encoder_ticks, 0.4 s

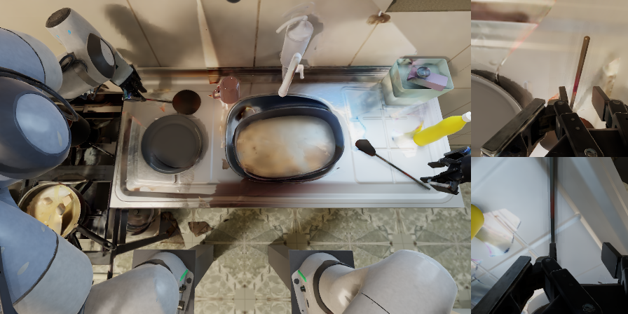R joints 45 -29 -101 -144 -26 142 -89, 303 -560 127, 12 19 -97, -81 58 1, 53. L joints 21 34 -8 -109 -10 139 108, 605 360 70, -1 -18 -98, 100 6 -2, 34. Camera 153 9 841, 27 2 -96, 0 -100 -2
2560,1722,902,405,1755,3661,1036,53,2292,2437,1958,813,1940,3626,3281,34

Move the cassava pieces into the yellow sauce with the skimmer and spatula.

2560,1722,902,405,1755,3661,1036,53,2343,2314,1957,758,1936,3551,3319,49
